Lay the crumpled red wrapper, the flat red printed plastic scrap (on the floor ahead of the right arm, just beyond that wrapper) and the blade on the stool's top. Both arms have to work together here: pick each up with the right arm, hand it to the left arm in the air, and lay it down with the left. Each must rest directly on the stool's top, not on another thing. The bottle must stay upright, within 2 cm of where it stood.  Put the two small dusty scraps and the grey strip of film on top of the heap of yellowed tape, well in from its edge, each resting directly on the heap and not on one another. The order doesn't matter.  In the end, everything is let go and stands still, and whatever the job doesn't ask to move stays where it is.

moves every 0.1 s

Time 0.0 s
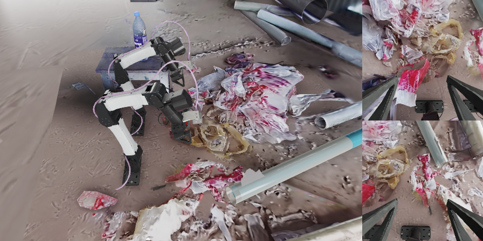C542 R508693441551586501505498400090 L501695546547588500505498400090

R500509511503501504460 L509510507500494502500
R500517521505501507460 L518520514500488504500
R500519522505501508460 L519522514500487505500
R499523523506503510480 L522526516500485505500
R498523525506505510490 L523526517501482504500
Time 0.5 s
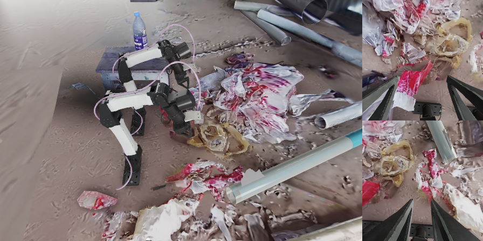C542 R509698449545589506507503400032 L506702550541591505517498401090

R498520522505504509500 L520522515501485502500
R498522524505505509500 L520526517501483503500
R498523525505506509500 L521528518501481503500
R498520522504505508500 L517523515501484502500
R500520523503505507500 L518528516502482502500
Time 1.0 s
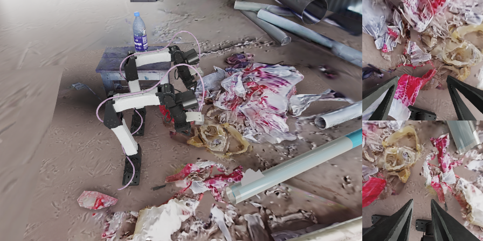C542 R507706459534594510505509401032 L513712556533593513536500407090

R501521526503506507500 L517530517502481502500
R501518522502505506500 L515525515502484502500
R501521524502505506500 L515529516502482503500
R501522526502506506500 L514531518502481502500
R499519523502505505500 L511526515502483502500
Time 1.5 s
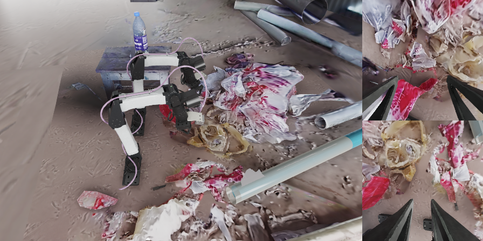C542 R506714470526596512502512401032 L519723561526594520554503416090

R499521526502505505500 L510531516502482502500
R499522528501506505500 L510532518503480502500
R499519525501505504500 L507528515503483502500
R499521526501505504500 L506532516503482503500
R498522527501506504500 L505533517503481502500
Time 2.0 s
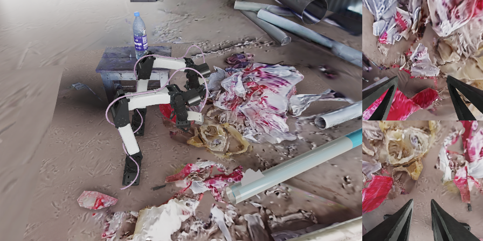C542 R505722481520597513498514401032 L523735565519595526569505428090

R498519524500505504500 L504529516503483502500
R497521528500505504500 L503533515503482502500
R496523529500505503500 L502534517503480502500
R495521526500505503500 L500530516503482502500
R494522527500505503500 L497521513503487502500
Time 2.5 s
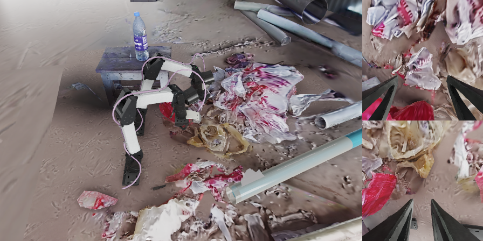C542 R502730493515598514496515401032 L526747569512595530581508442090

R495522529500505502500 L495510510503492501500
R494520526500504502500 L495503507502495501500
R493522528500504502500 L494503506502496502500
R492523529500505502500 L493503506502497503500
R492521527499505501500 L493503506502497503500
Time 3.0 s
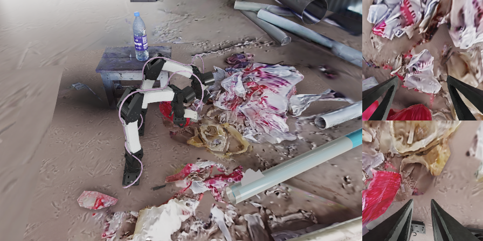C542 R498737505513598515495516401032 L526747570512594532584507446090

R490523529499505501500 L494503505501498503500
R490523529499505501500 L494503503501499503500
R490521526499505501500 L495503501
R488522527499504501500 L497503499
R488521527499504500500 L498502499
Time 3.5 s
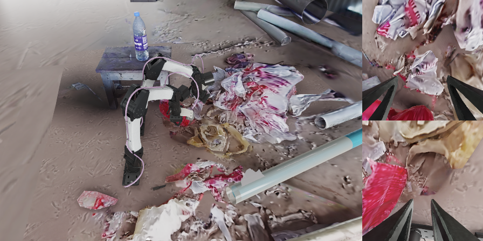C542 R493745517511598515493516402032 L525748571510594533585510448090

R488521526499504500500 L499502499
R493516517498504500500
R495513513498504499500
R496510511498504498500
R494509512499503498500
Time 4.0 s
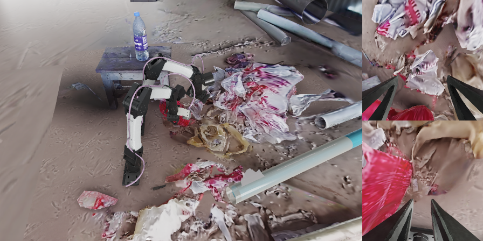C542 R489750525511598515491516402032 L524748571509594533585510448090

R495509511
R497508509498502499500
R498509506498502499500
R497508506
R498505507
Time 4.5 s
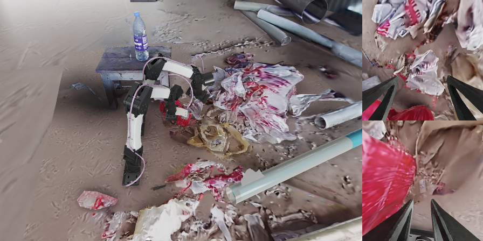C542 R487753528511598515491516402032 L524748571509594533585510448090

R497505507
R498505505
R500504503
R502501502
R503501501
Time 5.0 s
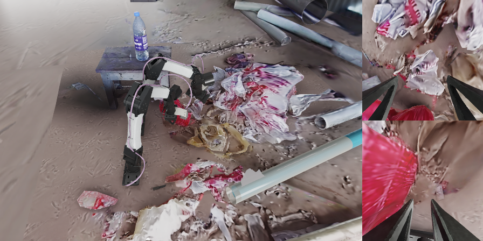C542 R485754530511598515490516402032 L524748571509594533584510448090

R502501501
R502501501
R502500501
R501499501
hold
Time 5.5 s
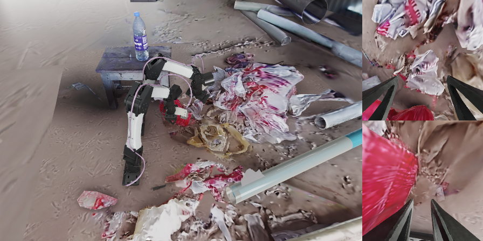C542 R486754530513598514490516402032 L524748571509594533584510448090

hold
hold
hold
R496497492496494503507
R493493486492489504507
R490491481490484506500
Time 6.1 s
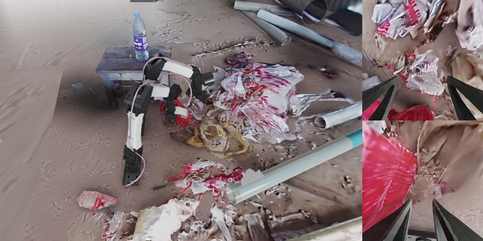C542 R486753529512599512492513401038 L524748571509594533584510448090

R489493479490483507500
R489497480491485507500
R490502483492487507500
R492506486494489506500
R494508489495491506500
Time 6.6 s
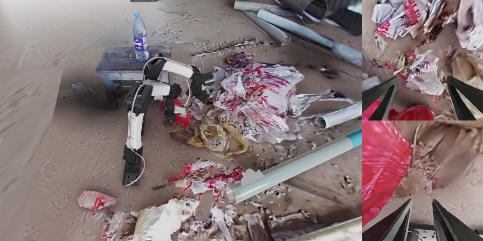C542 R483752525506600503508503400038 L524748571509594533584510448090

R494508490496492506500
R494509490496492506500
R495508490496493505500
R496506491497495504500
R496504493498496504500
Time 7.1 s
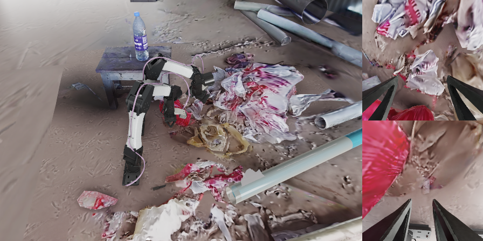C542 R481754523503600499516498401038 L524748571509594533584510448090

R497503494499498504500
R497503494499498503500
R497503494499499503500
R497503494499499503500
R497503494499499503500
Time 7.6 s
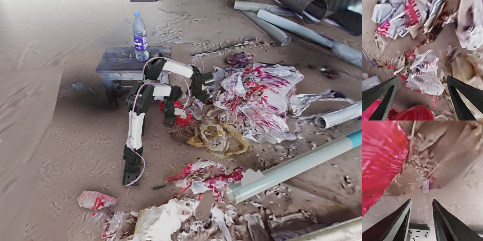C542 R481754522502600499517498402038 L524748571509594533584510448090

R497503495
R497503496
R497502497
R499501498
hold
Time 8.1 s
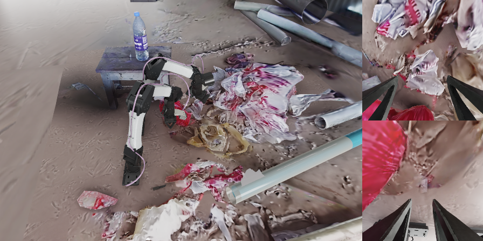C542 R481755521500600498518498402038 L524748571509594533584510448090

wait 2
R500512500
R500524499
R501534499
R504537503
R507528507504501498500 L501512504
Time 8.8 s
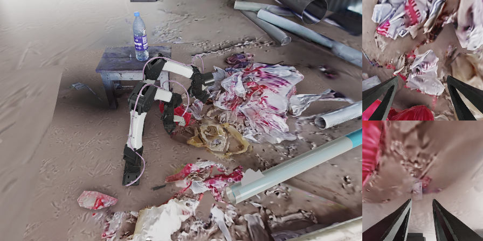C542 R479765518498600494518494402038 L524748571509594533584510448090

R508519510505501497500 L502525508
R508512510505500497500 L504536512
R506511509504500497500 L507540516500499498500
R505508507503500498500 L510530516500500496500
R504506505 L512520513500500495500
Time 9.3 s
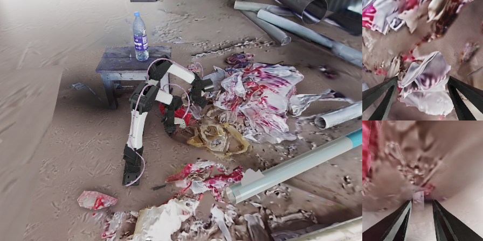C542 R480769519499600496518496402038 L523762574505595532585513448090

R503506505 L512509509501501495500
R503506505 L510505507501501496500
R503506505502500498469 L507503505500501497463
R503506505502500498469 L504502504500500498463
R503506501500500498485 L503502504500500498480
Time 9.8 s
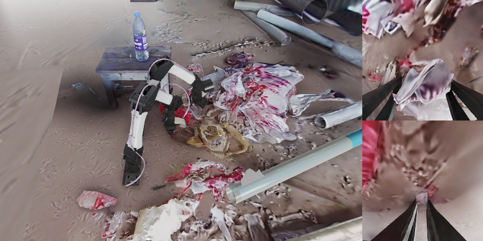C542 R480769520499600498518498402015 L525764576508594532585511448075

R502506500499500499493 L503501504500500498480
R502506500499500499493 L503501504500500498480
R501506500499500499493 L503501503
R501506500 L503501503
R502506500 L503501503
R502489500 L503488506
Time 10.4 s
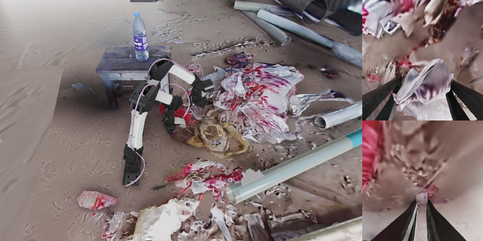C542 R480769520499600498518498402015 L525764576508594532584510447074

R502472500 L504476509
R502456501 L504460509
R503441502 L503445506
R503448502502500497490 L501447500
R502461500502500497490 L498454496
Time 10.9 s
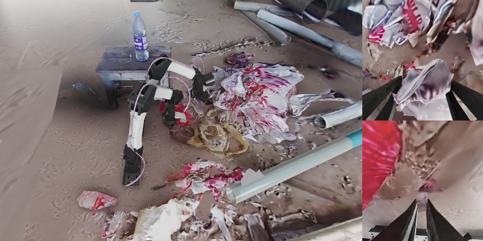C542 R481759521499600498518498402015 L527754579510594532585509448074

R500477497 L495463495
R500484498 L494470495
R502484500 L496472495
R503484501 L498470496
R504485503502500497490 L500468497
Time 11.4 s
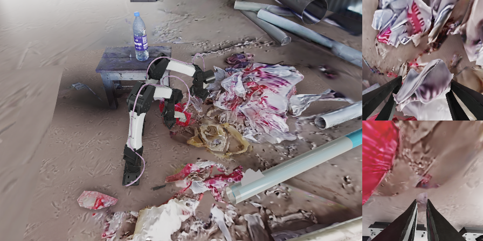C542 R480757519499600496518497402015 L526750579507595532585511448074

R504487504502500497490 L500468497
R502492503 L499471497
L499474496
L499476496
L500477497
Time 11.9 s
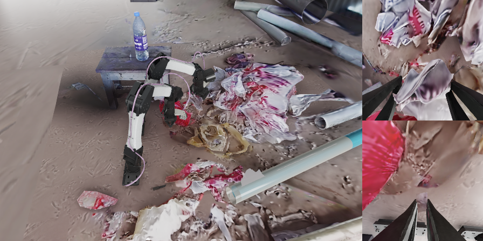C542 R481754520501600498518498402015 L526748579507595531585511448074

L501477497
L501477497501500497490
L501479497501500497490
L500487498
L499497498
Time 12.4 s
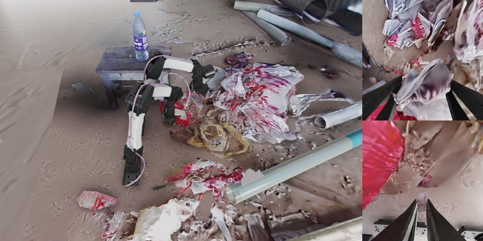C542 R481754520501600498518498402015 L526742579510594533585509448074

L499503499
L500504499
L500504500
L501504500
L501503500
L501503500
L501503500
L501503500
L501503500
R514497497500503500490 L501503500
R529494494499507500490 L501503500
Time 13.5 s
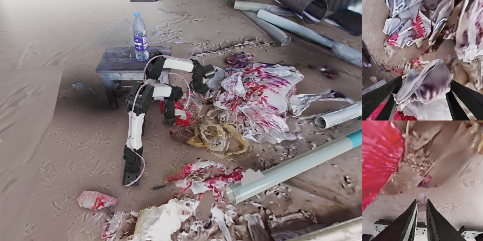C542 R483753520501600498516498401015 L526742579509594532585509448074

R531492494499507500490 L501503500
R535496490497508501490
R533501486495507503490
R528503486495505504490
R532504484495505503490
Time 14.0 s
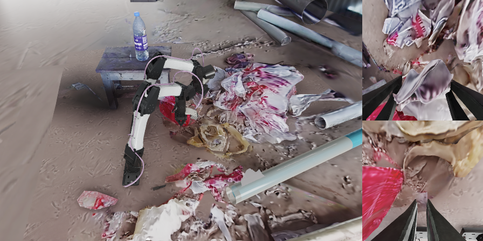C542 R499749518502600499502499400015 L526742579509594532585509449074

R532505482496505503490
R529506484496504503490
R532508483496505503490
R533509482497505503490
R531510483497505503490
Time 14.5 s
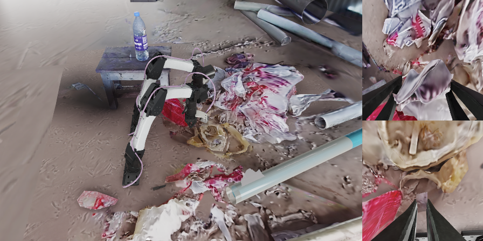C542 R514749513502600498491499400015 L526742579509594532585509449074

R532510480498505503490
R532511480498505503490
R529510482499505503490
R525521483499504503490
R520532484499503504490
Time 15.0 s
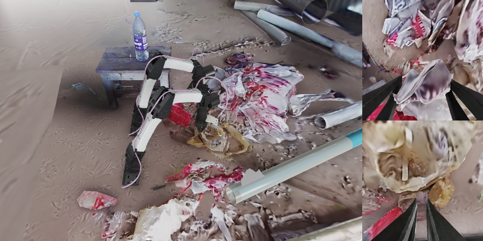C542 R527752506502600498480499402015 L526742579509594532585509448074

R512533490499501504490
R507529497
R502520501
R500515502
R497515500500497502518 L510500489500506501490
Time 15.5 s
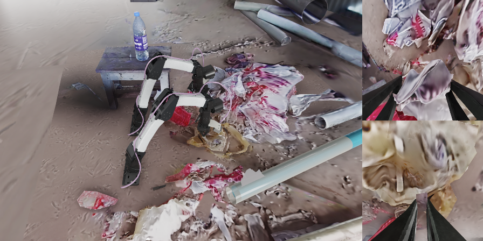C542 R531757505502600498477499403016 L526742579509594532585509448074

R496515500500497503518 L521500479499511501490
R495514499500497503514 L526500474499514501490
R496512500500498503500 L526499470499516502490
R495512500500498503500 L524499469498517502490
R496510500500498503500 L522499470498516503490
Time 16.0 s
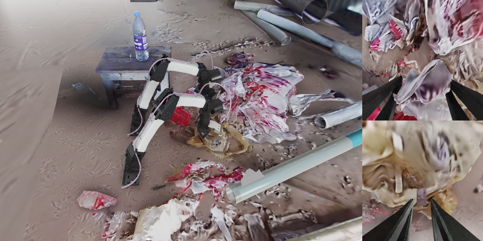C542 R531759505502600498479499402032 L538742568515594530575509434074

R496495497500498503500 L521500467498517503490
R497478494500497503500 L521501466498518503490
R497467493 L518502467498517503490
R497465480501495501500 L519502466498518502490
R494469468501492501500 L519501465498518502490
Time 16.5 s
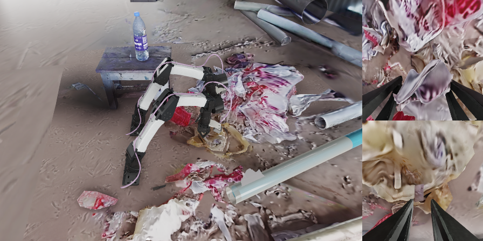C542 R530756502498600498483498401032 L547743555520595525559509420074

R491471462501490502500 L518501466499517502490
R489472460501489501500 L518501464499518502490
R488475463502487500500 L517502462499518502490
R486478467502487500500 L515503465499517502490
R487480467502487499500 L515504464499518502490
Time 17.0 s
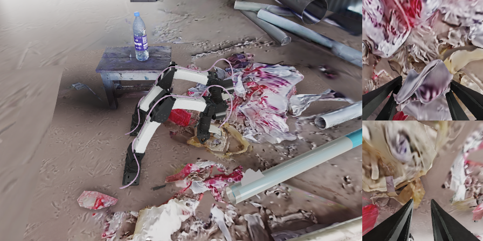C542 R526751486494600497495497400032 L556743541525595520541508409074

R487481466502486498500 L514504463499518502490
R488482468502487498500 L514504464499517501490
R490483468503487497500 L513504462500518501490
R490484468502487496500 L513505461500519501490
R489486470502487496500 L512505463500518501490
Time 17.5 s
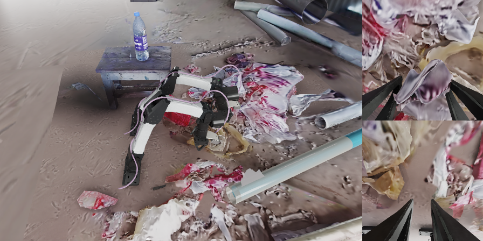C542 R520750472492600498509498400032 L563745526530594515521509403074

R489487471502487495540 L511507462500518501490
R490489471502487495540 L510508461500518501490
R490490472502488495539 L509507464500517500490
R488492469501486494519 L507517470500515500490
R486494466501485494510 L505525478500512500490
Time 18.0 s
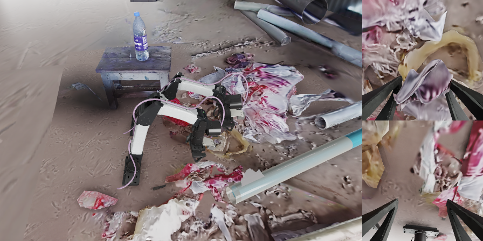C542 R514750460493600499523501403089 L567748512532594509501509400074

R490493475501487494500 L505523488500508500490
R491495474500487494500 L503522495500505501490
R489498472500485493500 L502518498499503500490
R481502468500483493500 L501513498
R480503465499483493500 L500511498
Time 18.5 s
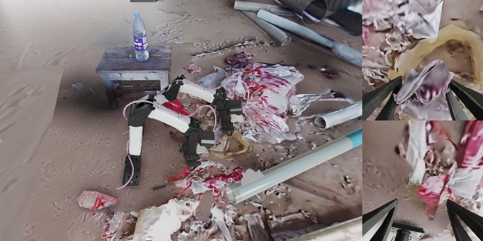C542 R506753448494600500537503407089 L568755510532594509497510401074

R490498477499486493500 L502504498499502499517
R500495488499490493500 L502503498499502500517
R507492496499494494500 L500503499499502500513
R505492498499497495500 L500503499
R503492499499498496500 L500503499
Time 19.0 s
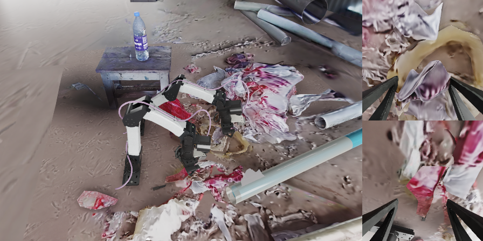C542 R504754443498600500546501411089 L569755510533594508497510401089

R502492499499499496500 L499503499
R501493500 L499503499
R500496500 L499502500
L494487500
L489472500
